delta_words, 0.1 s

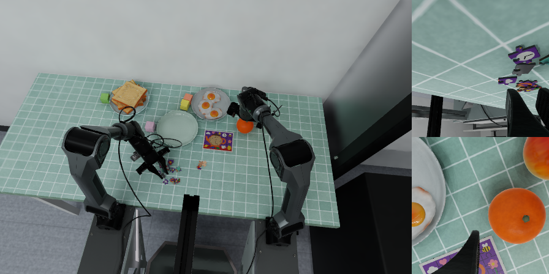R 180 878 543, 12 97 22, 88 0 -48, 99. L -153 946 332, 45 76 -48, 74 -1 68, 20. Camera 979, 2 89 46, 100 -2 0

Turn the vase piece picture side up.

R right 0 open 1 L down 5 near 3 tipnear 1 ccw 1 open 1
